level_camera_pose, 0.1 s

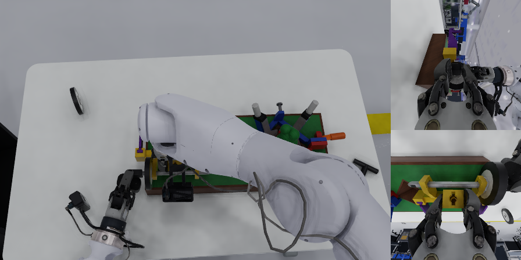R -49 905 305, 0 100 -1, -100 0 -2, 39. L -160 922 274, 24 0 97, -1 -100 0, 22. Camera 1019, 0 92 39, 100 0 0
R488726326500600499400500498039 L460730319524500597499400500022

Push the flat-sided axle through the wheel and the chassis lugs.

R488726326500600499400500498000 L461730319524500597499400500000
